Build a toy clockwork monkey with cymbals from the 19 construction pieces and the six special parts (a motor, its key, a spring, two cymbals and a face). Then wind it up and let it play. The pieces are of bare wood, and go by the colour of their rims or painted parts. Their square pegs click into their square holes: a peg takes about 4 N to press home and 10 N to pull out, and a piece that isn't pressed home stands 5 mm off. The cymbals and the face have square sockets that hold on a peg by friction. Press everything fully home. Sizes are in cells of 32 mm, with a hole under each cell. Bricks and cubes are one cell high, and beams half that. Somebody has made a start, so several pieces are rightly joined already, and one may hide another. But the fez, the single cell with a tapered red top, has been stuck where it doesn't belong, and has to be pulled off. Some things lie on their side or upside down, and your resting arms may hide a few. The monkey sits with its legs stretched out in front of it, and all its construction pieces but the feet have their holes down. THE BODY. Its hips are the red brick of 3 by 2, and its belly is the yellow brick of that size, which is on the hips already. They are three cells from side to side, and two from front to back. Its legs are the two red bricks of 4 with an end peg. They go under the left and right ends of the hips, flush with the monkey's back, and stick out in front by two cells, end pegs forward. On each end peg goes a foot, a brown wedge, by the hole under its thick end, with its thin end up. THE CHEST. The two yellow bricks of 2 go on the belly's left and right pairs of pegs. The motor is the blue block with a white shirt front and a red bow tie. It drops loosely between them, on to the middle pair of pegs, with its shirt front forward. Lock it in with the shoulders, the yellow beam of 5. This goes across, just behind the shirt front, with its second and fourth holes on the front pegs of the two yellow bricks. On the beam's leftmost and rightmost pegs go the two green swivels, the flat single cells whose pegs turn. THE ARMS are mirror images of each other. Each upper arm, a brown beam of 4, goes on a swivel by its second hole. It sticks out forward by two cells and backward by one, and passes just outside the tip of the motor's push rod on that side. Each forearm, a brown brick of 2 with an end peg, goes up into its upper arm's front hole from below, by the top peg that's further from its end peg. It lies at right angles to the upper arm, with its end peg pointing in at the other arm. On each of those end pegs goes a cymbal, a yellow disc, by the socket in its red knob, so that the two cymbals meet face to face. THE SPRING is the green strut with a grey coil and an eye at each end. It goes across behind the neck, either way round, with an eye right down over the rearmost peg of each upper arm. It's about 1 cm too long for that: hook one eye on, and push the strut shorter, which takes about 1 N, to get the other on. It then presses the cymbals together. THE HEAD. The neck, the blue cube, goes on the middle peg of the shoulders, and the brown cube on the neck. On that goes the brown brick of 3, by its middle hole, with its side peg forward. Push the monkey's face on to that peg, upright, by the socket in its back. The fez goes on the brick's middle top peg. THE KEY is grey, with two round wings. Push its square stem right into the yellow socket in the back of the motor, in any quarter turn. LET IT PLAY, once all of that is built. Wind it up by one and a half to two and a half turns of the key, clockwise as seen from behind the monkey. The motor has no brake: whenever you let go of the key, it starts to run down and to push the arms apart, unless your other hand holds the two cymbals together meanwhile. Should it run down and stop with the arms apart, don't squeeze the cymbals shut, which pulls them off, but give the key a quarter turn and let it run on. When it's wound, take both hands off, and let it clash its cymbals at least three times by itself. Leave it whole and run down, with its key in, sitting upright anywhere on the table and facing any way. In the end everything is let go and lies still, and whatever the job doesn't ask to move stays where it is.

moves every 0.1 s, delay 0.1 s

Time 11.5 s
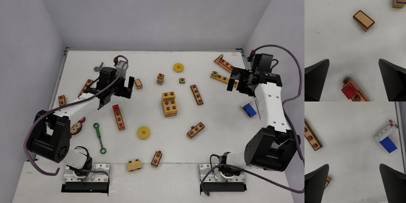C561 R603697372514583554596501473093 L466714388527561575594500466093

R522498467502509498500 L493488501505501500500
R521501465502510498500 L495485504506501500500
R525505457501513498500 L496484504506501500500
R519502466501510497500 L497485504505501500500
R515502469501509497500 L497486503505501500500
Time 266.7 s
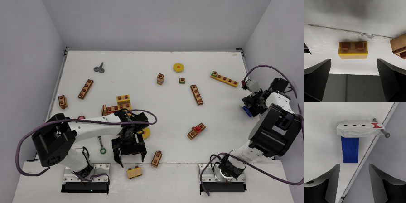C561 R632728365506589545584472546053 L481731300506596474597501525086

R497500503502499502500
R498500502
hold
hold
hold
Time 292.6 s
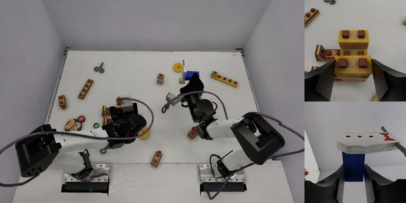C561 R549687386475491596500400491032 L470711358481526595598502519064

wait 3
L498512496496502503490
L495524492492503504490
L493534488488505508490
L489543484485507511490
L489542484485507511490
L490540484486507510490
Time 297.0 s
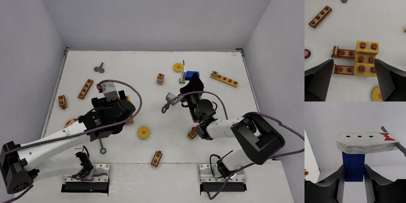C561 R549687386475491596500400491032 L459693356477542588596493528078

L497518498471499491500
L500519497472498489500
L503518495473496486500
L504517494474494485500
L507515493475493484500
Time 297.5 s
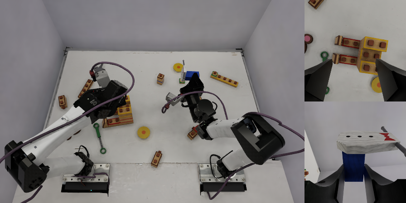C561 R549687386475491596500400491032 L456696358478569569592492538082

L508514493476491483500
L509513492476490483500
L510511492477489482500
L511510492477488482500
L512508491478488482500
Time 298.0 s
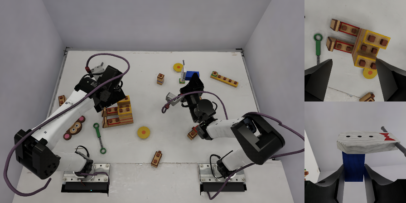C561 R549687386475491596500400491032 L457699359484587547585488552082

L513506491478487481500
L513505491479487481500
L514503492479486481500
L514501493479485481500
L516499493479485480500
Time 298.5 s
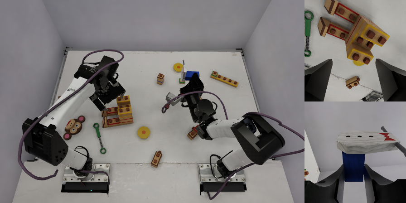C561 R549687386475491596500400491032 L460699359495596526572485567082

L516498494479484480500
L516496494479484480500
L516494495479484480500
L516492496479484479500
L516490496479483479500
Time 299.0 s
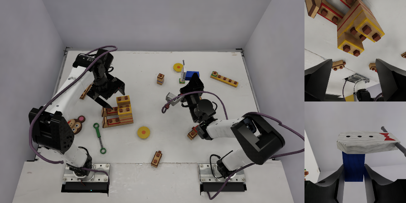C561 R549687386475491596500400491032 L464698361512599508556487582082

R491502498497499500490 L516488497479483479500
R482504496494498501490 L516486498479483479500
R469506493490497501490 L514485499480484480500
R462505491488497501490 L513485499481484481500
R464500492489498502490 L512486498483486483500
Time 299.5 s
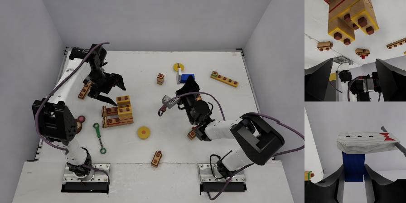C561 R540690383470498595499400498032 L466694364530595496537493593082

R464499492490500502490 L511486499484486483500
R465502493489501500490 L510485501484487483500
R464503493489502499490 L509485503485487483500
R462504494490502498490 L509484505485486483500
R461508495490502497490 L509483504485486483500
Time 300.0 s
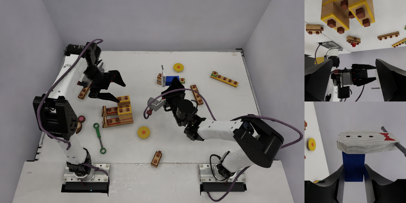C561 R525687380465505594502400506032 L468691366542590491525498597082

R462511496490502496490 L508482505485486482500
R462509496490502495490 L507481506485486482500
R461505496492502496490 L506481507485486482500
R462503497493503496490 L506481508485486482500
R465503497493503496490 L505481508486487482500
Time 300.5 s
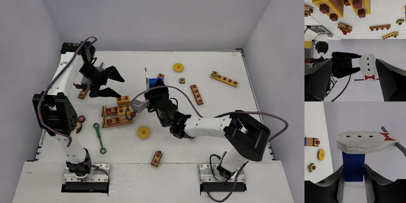C561 R505688377463514592499401515032 L468687371557582490510506599082

R471504497494503495490 L505481507486488483500
R477503497495503495490 L504482507488489484500
R483503498496503496490 L504483505488491485500
R487503499496503496490 L504485503490492487500
R490502500497503497490 L505488503490493488500
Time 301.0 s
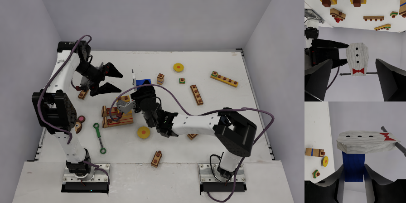C561 R494689375463519591495402519032 L468683374566575491501512599082

R492500500497503497490 L506490502491494489500
R492500499498502498490 L506491502491494490500
R493500499498502498490 L505492502492495490500
R492500499498502498490 L504493502492495490500
R492499499498502498490 L504493502492495490500
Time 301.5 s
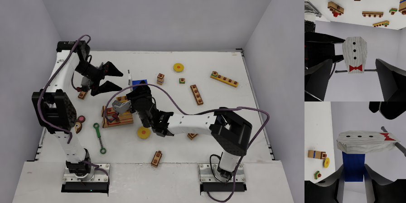C561 R491689375463521591494402520032 L468682375569572491498514599082

R494499500498502498490 L504494501492495491500
R498499500499502498490 L504495501492496492500
R500500501499503498490 L503496501492496492500
R501500501499503499490 L503496500493496492500
R501500501499503499490 L503496500494497493500
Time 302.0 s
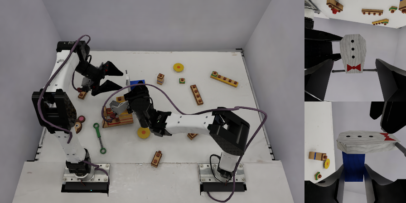C561 R489689374463522590493402521032 L469682375571570491497516599082

L503496499495498495500
R501498501 L503498498496499497500
L502500497497500498500
L500500498
hold
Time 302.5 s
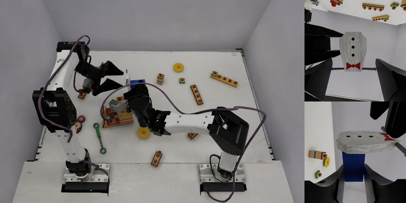C561 R489688375466522591493403521032 L469680376575565490495521598082

hold
hold
hold
hold
L503508502503501500500
L506515505505501500500
